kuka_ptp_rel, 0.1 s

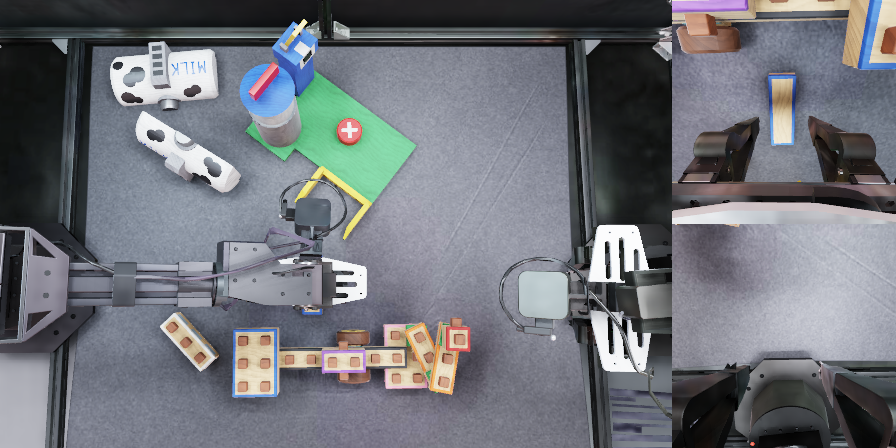R joints 6 -41 39 -2 87 6, -8 -308 199, 1 2 -100, 100 -1 1, 53. L joints 0 25 0 1 66 -89, 4 31 44, 1 2 -100, 1 100 2, 53. Camera 2 -9 844, 12 0 -99, 0 -100 0

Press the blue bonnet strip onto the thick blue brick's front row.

R: PTP_REL {A1 0.03, A2 0.10, A3 0.09, A4 0.00, A5 -0.08, A6 0.04}
R: GRIP(53.6)
L: GRIP(53.7)
